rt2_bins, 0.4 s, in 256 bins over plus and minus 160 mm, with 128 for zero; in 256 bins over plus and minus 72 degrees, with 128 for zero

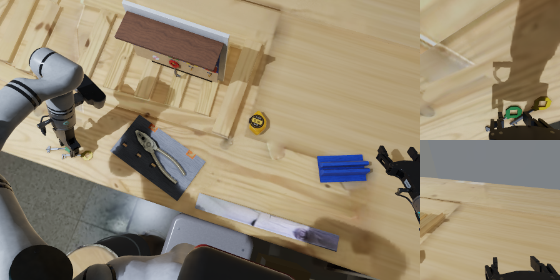R 422 -333 159, 79 19 -58, 26 -96 4, 64. L 192 490 19, -40 21 -89, -45 -89 -1, 42. Camera 173 51 794, 21 7 -97, 32 -95 0

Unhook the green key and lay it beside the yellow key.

0 128 128 128 128 128 128 0 130 125 136 126 126 129 81
